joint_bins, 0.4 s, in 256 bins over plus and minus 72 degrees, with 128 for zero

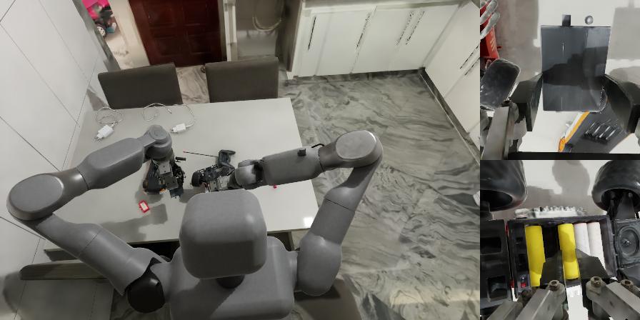R joints 64 59 -99 122 68 -30 -9, 402 46 108, 28 43 -86, 89 22 40, 14. L joints 102 48 -73 -108 -20 -31 68, 410 213 162, 0 1 -100, -24 97 1, 55. Camera -143 -23 1163, 55 -3 -84, -8 -100 -1

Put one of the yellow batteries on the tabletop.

134 132 122 128 133 133 130 0 128 128 128 128 128 128 128 40
